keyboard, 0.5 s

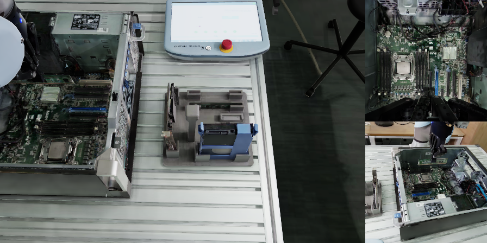R -289 507 362, 0 100 0, 2 0 100, 2. Camera 734, -1 89 46, 100 1 0

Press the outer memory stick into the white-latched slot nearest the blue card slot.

> f134 x2
